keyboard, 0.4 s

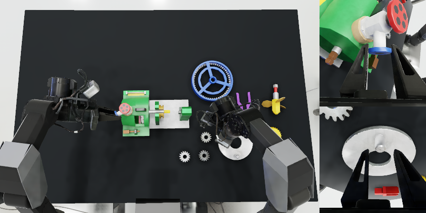R 248 802 6, 15 98 -10, 55 0 84, 30. L -142 677 64, 90 44 -3, 33 -73 -60, 26. Camera 853, 0 99 14, 100 0 0

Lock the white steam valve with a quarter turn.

L> a2 r1 w1 z21
